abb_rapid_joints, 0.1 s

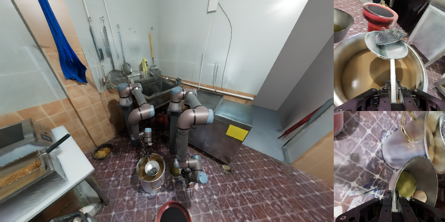R joints -78 -1 74 -134 -111 -122, -491 -449 -457, 37 43 -82, 53 63 57, 10. L joints -52 14 93 -238 -107 175, -386 -64 -432, -66 -14 -74, -50 82 28, 17. Camera -993 -372 600, 83 14 -54, 17 -99 1
T_ROB_R: MoveAbsJ [-78.2,-0.7,73.6,-134.4,-110.6,-122.1], vmax, fine, tool0;
T_ROB_R: g_MoveTo 10.5;
T_ROB_L: MoveAbsJ [-52.1,14.2,93.5,-237.7,-106.9,175.1], vmax, fine, tool0;
T_ROB_L: g_MoveTo 17.3;

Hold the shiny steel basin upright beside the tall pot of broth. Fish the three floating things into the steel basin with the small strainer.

T_ROB_R: g_MoveTo 0.0;
T_ROB_L: MoveAbsJ [-56.8,13.5,96.6,-242.2,-98.9,165.8], vmax, fine, tool0;
T_ROB_L: g_MoveTo 0.3;
